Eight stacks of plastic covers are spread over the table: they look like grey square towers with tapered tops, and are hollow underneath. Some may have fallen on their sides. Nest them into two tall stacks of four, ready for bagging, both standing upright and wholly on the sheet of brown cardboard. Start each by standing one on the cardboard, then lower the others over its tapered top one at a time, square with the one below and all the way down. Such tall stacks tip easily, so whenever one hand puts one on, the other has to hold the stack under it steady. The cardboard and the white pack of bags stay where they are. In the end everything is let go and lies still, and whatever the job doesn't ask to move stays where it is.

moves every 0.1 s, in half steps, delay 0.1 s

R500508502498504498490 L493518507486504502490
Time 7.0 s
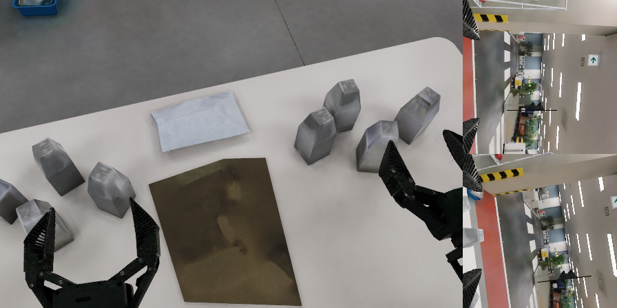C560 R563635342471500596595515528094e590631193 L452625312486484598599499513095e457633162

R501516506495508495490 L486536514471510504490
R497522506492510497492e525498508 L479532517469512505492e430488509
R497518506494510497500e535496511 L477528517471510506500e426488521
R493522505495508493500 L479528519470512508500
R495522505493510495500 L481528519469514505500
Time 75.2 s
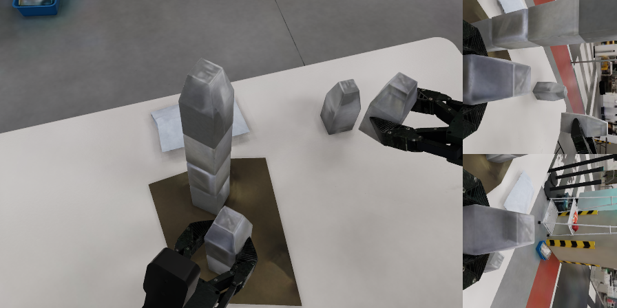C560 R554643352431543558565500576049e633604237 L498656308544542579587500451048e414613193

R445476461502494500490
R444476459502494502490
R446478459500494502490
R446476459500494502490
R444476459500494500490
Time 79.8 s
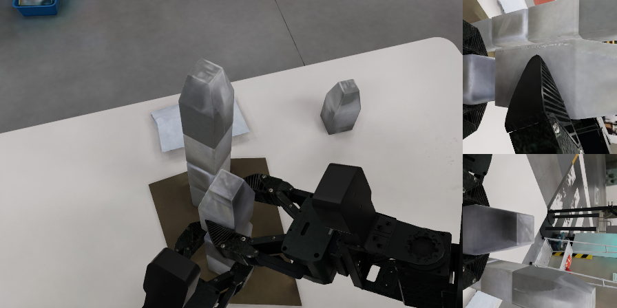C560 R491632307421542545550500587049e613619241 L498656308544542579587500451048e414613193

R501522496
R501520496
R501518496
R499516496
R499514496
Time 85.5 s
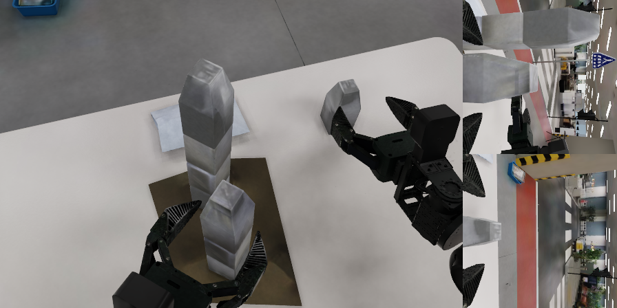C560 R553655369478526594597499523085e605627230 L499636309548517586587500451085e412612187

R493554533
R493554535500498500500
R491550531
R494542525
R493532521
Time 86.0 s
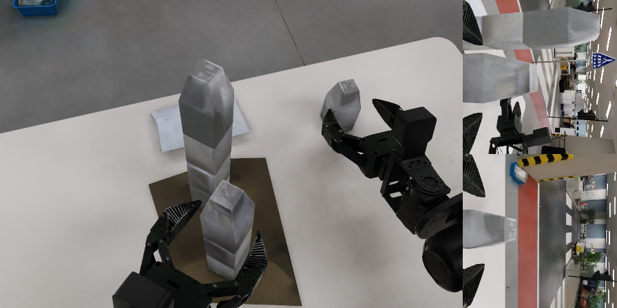C560 R552667376476526594597499525085e598627237 L499636309548517586587500451085e412612187

R494516513
R495514509
R496514512
R497518510
R495512509 L498500500
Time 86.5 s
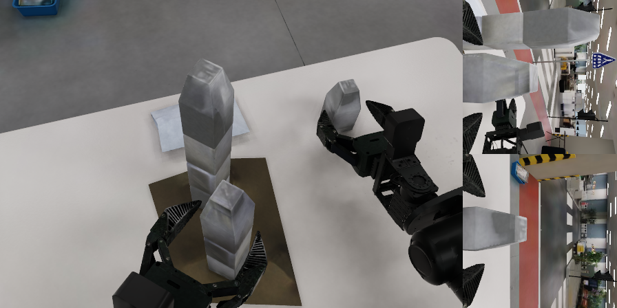C560 R551673380476526594597499525085e594627241 L499636309548517586587500451085e412612187

R495512507
R495510507
R497512508 L500500498
R497506508e502492514
R497502504500498502460e506492511 L500500500500500500460
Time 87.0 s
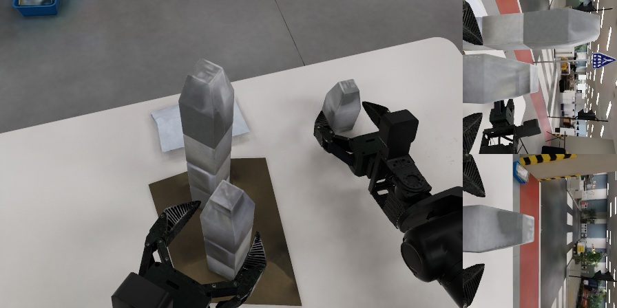C560 R550676381476526594597500525085e591627243 L498637309548518586587500451085e412612187

R499498504500498500460 L502498502500500500460
R502498502500500500460 L502498500500500500460
R500498502500500500473 L502498500500500500477
R500500500500500500488 L500498502500500500490
R502500500500500500490 L500498502500500500491
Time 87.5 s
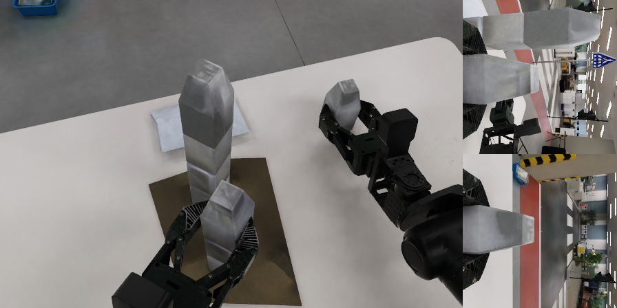C560 R550676382475526593597500526048e592626244 L499637309548518586587500451048e412612187

R502500500500500500490 L500498500500500500491
R495458493500496500490
R488418486500492500490
R474400470504486501490
R463414450502480498490
R455428436500478498490
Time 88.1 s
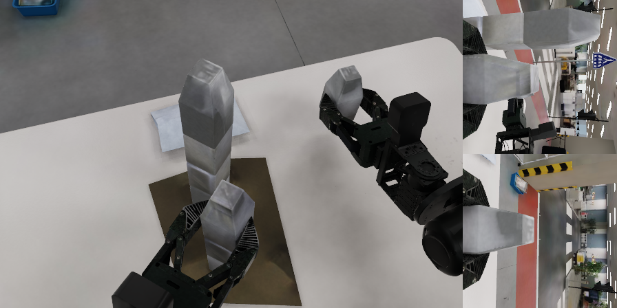C560 R546662377468526591594500533048e601625241 L499637309548518586587500451048e412612187

R455426436502478500490
R453428436502478500490
R451430436500478498490
R451430436502478498490
R451428438502478500490
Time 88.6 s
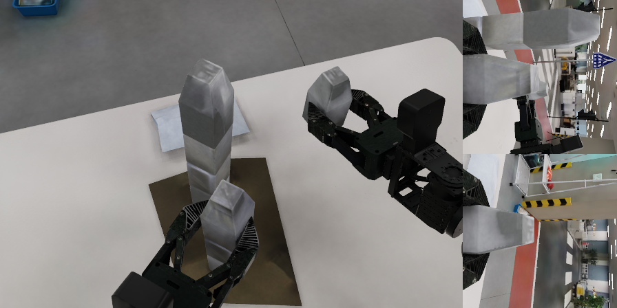C560 R533644361451527583586500551048e613621236 L499636309548518586587500451048e412612187

R451432436500478500490
R451426436502478500490e519488497
R451428436502478500490e516490500
R451428438502478500490
R453428438502478500490
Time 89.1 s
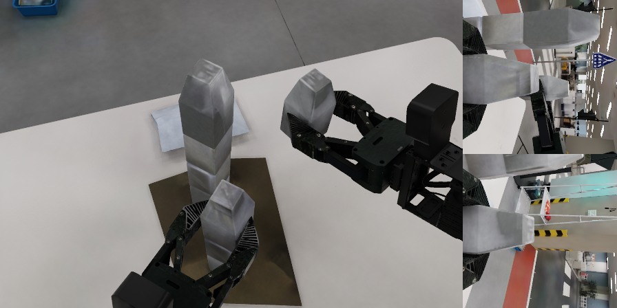C560 R520628344435527571574501567048e619617236 L499636309548518586587500451048e412612187

R453424440504478501490
R451424438504478501490
R451424438502478500490
R454430444504480501490
R457434451504484501490
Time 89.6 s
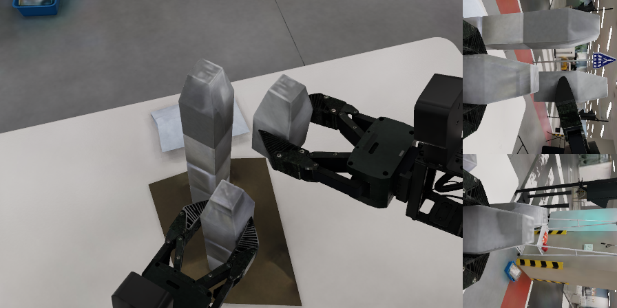C560 R507611327422527557559501581048e621614241 L499636309548518586587500451048e412612187

R459452451502488502490
R461460453504490503490
R476482470502494500490
R478488474502496500490
R476494470
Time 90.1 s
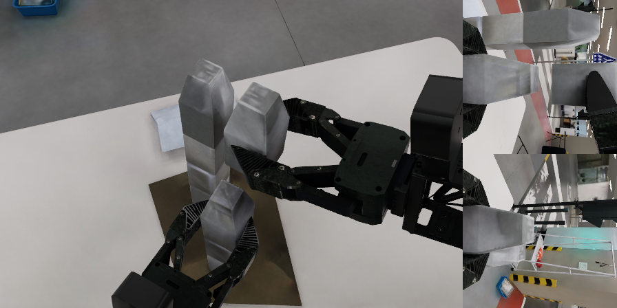C560 R498602316417526550552500586048e618613245 L499636309548518586587500451048e412612187

R473492465500496502490
R483494479
R488496486
R486498484
R485498481500498500490
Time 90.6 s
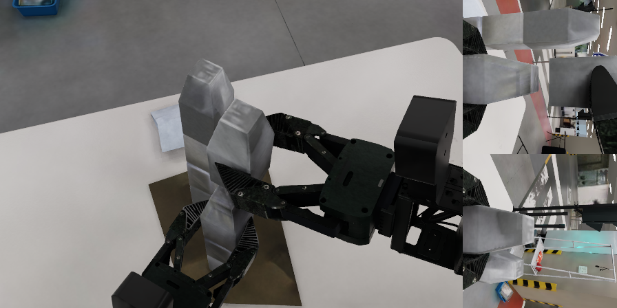C560 R494602311417526549551500586048e615615246 L499636309548518586587500451048e412612187

R488498484
R490498488
R490498488
R490498488
R491496491502498502490
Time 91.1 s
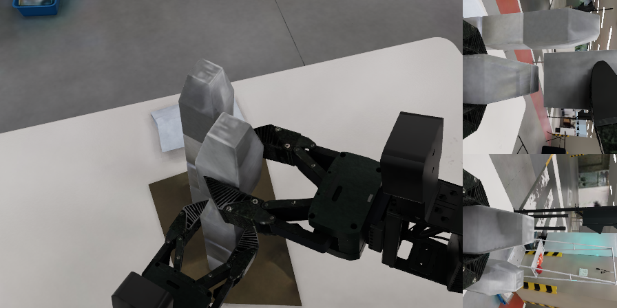C560 R491602307416526548550500587048e613616246 L499636309548518586587500451048e412612187

R495498493
Re492506497
Re490506498
hold
hold
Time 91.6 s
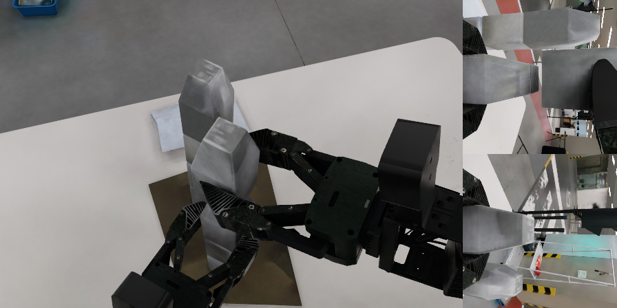C560 R490602306416526547549500587048e613617245 L499636309548518586587500451048e412612187

hold
R500514500
R498530498
R499544494
R501542496
R500536498
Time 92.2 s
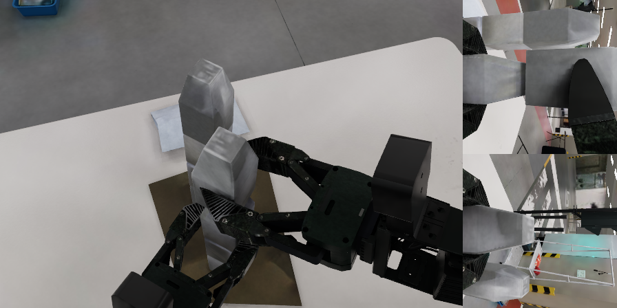C560 R490607306416525548549499587048e615618241 L499636309548518586587500451048e412612187

R500528498
R500522498
R500520498
R500518500
R500518500
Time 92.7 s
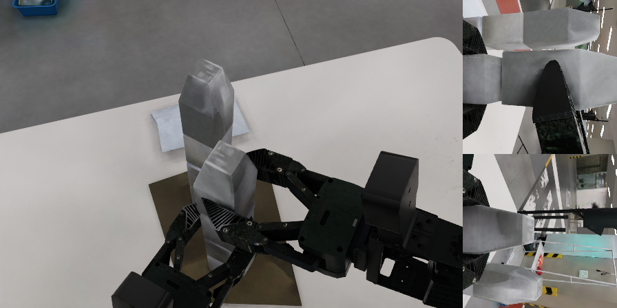C560 R490613306416525548549500587048e616618239 L499636309548518586587500451048e412612187

R500514500
R500512498
R500508500498500500518
R500506500498500500518
R500504500500500500515
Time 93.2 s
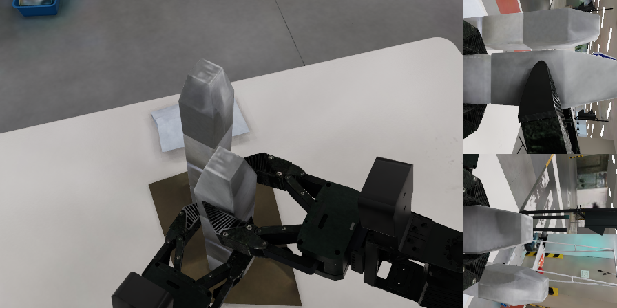C560 R490615306416525548549500587054e617618237 L499636309548518586587500451048e412612187

R500502500500500500507
R500504498
hold
hold
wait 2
R509502495500500498520 L500500500500500500538
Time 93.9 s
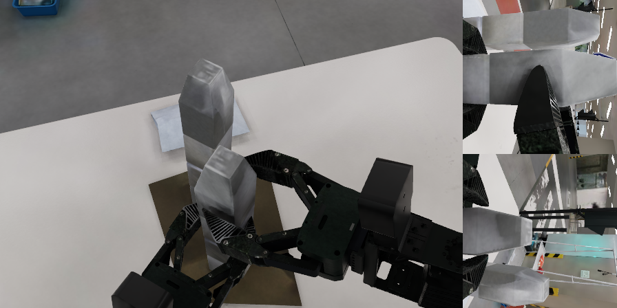C560 R490615306416525548549500587065e617618237 L499636309548518586587500451048e412612187

R520500489500500498520 L500500500500500500538
R524498488500500500516 L500500500500500500530
R524498488500500502507 L500500500500500500513
R524498486 L489500478
R524498486 L476500458
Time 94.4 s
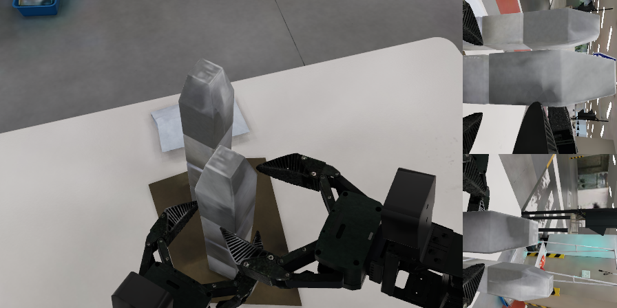C560 R495616303416526547549500587085e622616234 L498636308548517586587500451085e412611186

R522498487 L472508447
R520498489 L477508452
R516498490 L483506463
R518498489 L486506472
R520498487 L489504478
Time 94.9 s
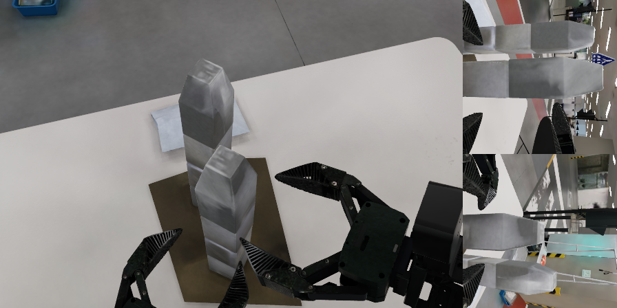C560 R500616300416526547549500587085e628613229 L492636298548517586587500451085e406605178

R520498489 L491506480
R516498490 L494504485
R513498492 L494504487
R513498492 L494502487
R513496492 L494504487
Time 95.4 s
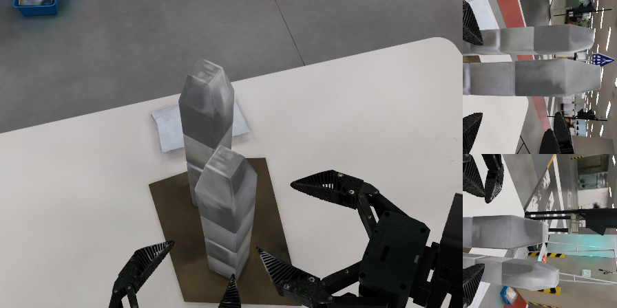C560 R505616298416526547549500587085e632609225 L490636294548517586587500451085e404602176

R513496492 L494504487
R507498495 L497504491
L499504496
R500496498e507490505 L501502496
R500496500e507490505 L500502498
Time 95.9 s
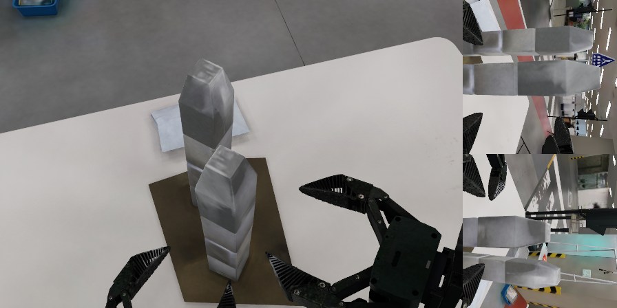C560 R507616297416526547549500587085e634607223 L489636293548517586587500451085e403600174

hold
L500504498
L500504498
hold
hold
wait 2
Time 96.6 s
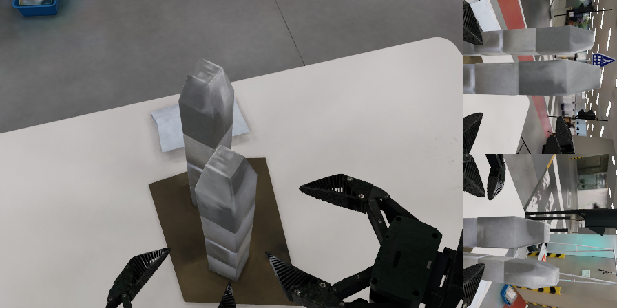C560 R507615297416526547549500587085e635606224 L489636292548518586587500451085e403600174

hold
hold
hold
hold
hold
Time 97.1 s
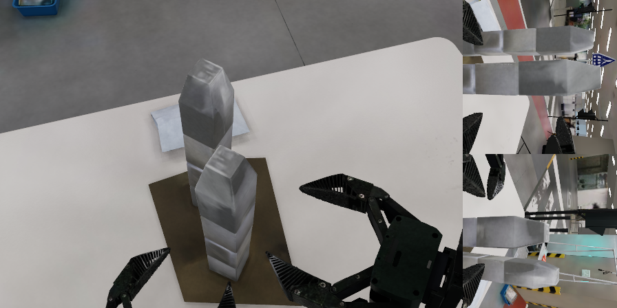C560 R507615297416526547549500587085e635606224 L489636292548518586587500451085e403600174

hold
hold
hold
hold
hold
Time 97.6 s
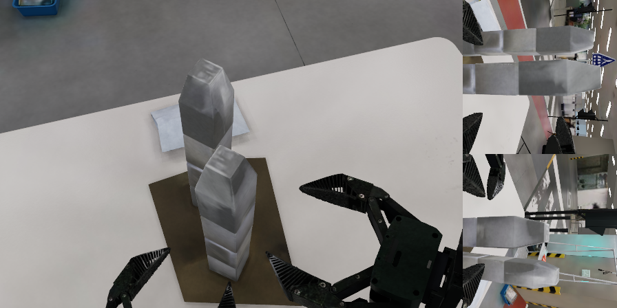C560 R507615297416526547549500587085e635606224 L489636292548518586587500451085e403600174

done
